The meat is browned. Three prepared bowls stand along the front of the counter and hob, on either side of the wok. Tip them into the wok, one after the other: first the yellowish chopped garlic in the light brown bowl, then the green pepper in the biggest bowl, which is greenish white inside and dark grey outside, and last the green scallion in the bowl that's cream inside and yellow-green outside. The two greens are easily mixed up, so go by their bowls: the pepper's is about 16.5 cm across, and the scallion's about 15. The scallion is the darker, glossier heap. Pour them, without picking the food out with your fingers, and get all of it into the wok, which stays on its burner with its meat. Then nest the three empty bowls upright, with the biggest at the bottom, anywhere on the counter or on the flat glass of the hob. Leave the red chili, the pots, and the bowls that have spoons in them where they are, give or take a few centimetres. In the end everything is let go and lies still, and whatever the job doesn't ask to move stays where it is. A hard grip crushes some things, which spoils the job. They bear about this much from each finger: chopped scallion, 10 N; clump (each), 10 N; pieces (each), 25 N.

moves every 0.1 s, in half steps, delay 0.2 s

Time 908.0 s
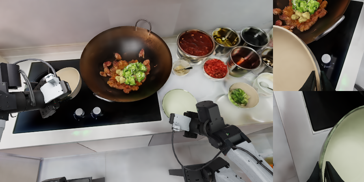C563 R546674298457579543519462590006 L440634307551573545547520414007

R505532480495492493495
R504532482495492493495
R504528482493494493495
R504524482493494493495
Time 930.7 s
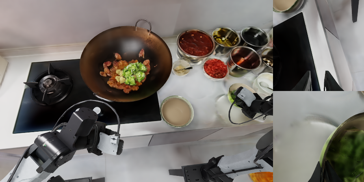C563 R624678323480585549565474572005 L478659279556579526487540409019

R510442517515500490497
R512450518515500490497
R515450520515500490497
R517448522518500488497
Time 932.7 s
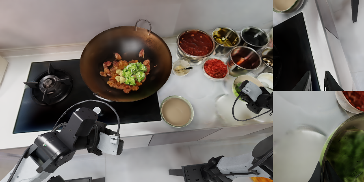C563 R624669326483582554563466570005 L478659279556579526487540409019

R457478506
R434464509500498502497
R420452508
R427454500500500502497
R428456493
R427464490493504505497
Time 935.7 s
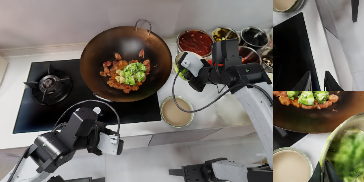C563 R544633333460578549553476582005 L478659279556579526487540409019

R444468525504516501497
R455472522504514501497
R454474524504516503497
R454476526504518503497
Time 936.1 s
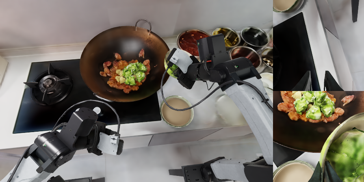C563 R533630334456577547553479582005 L478659279556579526487540409019

R441474531503518504497
R452476526506516503497
R452478528503518506497
R451476532503520510497
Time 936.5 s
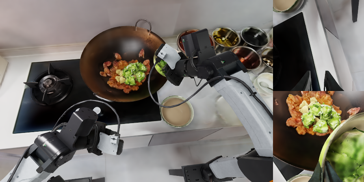C563 R521628335453576545554485583005 L478659279556579526487540409019

R436474538502520514497
R447478531505518511497
R443476535504518519497
R438472540501520524497
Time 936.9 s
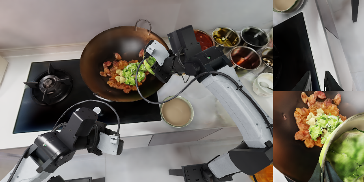C563 R511627337450576542557492582005 L478659279556579526487540409019

R433466546502520531497
R423462550499518538497
R421462550496518546497
R426458553493518552497
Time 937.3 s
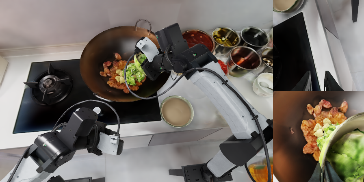C563 R501627341443572540561505579005 L478659279556579526487540409019

R430454555493520556497
R439448552493518556497
R445446553492518557497
R455448553493516556497
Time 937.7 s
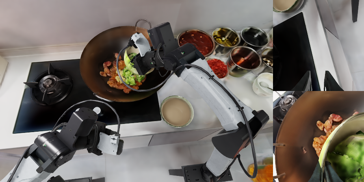C563 R492627345432563537563525574005 L478659279556579526487540409019

R461452551493516554497
R471460551491516551497
R477464551491516549497
R481462550491514549497
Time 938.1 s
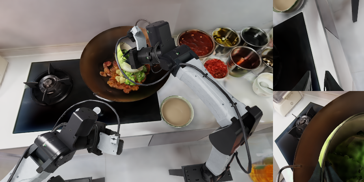C563 R485623350419548535557548567005 L478659279556579526487540409019

R484458548493514550497
R486454547495514552497
R490450545495514552497
R492448545495512552497
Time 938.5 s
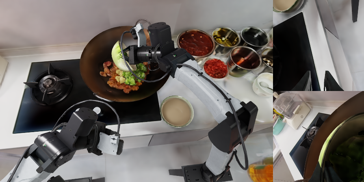C563 R483623354413535534549565559005 L478659279556579526487540409019

R496446544495512552497
R498446542495512554497
R503448539495514554497
R505446539495514556497
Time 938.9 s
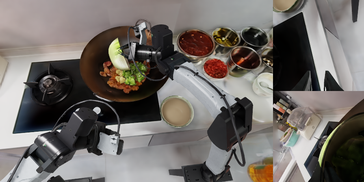C563 R482622358409522534538577551004 L478659279556579526487540409019

R509444536497514556497
R512444532500512546497
R516442528502514547497
R520442529500514548497
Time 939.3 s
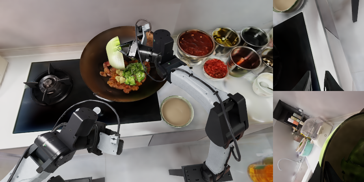C563 R481622361407508535523587543004 L478659279556579526487540409019

R521450525500514542497
R521458527499514540497
R523466527497516540497
R521468525498516532497
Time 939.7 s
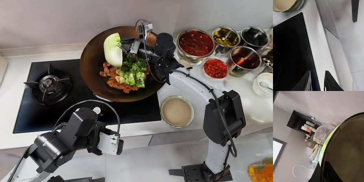C563 R482618363407493535508591540004 L478659279556579526487540409019

R519472521501516524497
R519472521502516518497
R521472521504518517497
R521478521504518515497
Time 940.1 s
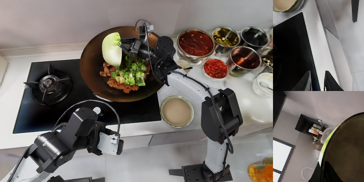C563 R482617363407488535502593538004 L478659279556579526487540409019

R519480523504518513497
R519482521503518510497
R515482520503516508497
R512488516501512506497
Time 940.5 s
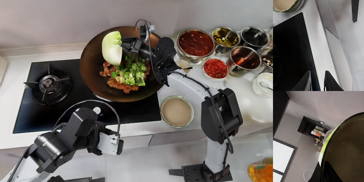C563 R483616364408485537500592538004 L478659279556579526487540409019

R507490509501508504497
R503496504
hold
hold
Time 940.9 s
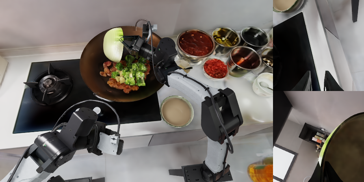C563 R484614366411481542499592539004 L478659279556579526487540409019

R498502498
R498502498
R498502498
hold
R498502498
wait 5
R506500489503498492497
R511500479508498485497
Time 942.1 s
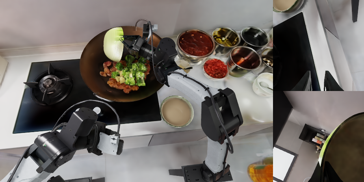C563 R484614366411481542499592539004 L478659279556579526487540409019

R521496464516498474497
R533480452522498469497
R543456435531496464497
R548442424539494461497
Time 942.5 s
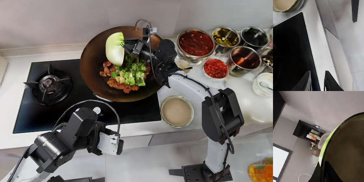C563 R486621364409492541509592539004 L478659279556579526487540409019

R551450416542492457497
R551470416541492453497
R551494416535492450497
R551510418533492448497
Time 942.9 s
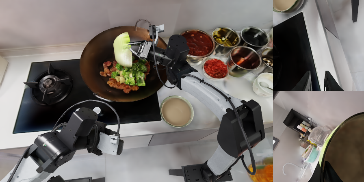C563 R495613353408503539526578557004 L478659279556579526487540409019

R554518414531490448497
R558518413531490448497
R560518409531488448497
R563516407531486448497
